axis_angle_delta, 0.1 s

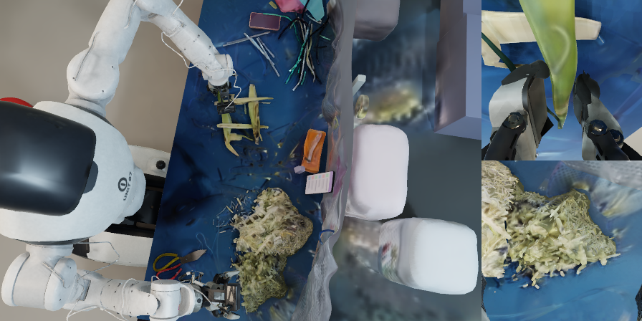R 455 -244 221, 82 12 -57, 14 -99 -1, 120. L 256 478 42, -3 6 -100, -95 -32 1, 18. Camera 428 -72 1315, -3 22 -98, 99 16 0

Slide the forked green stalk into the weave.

left position: 1.4 0.5 -0.1; rotation: 0.02 -0.10 -0.99 4.5; gripper: 0.0
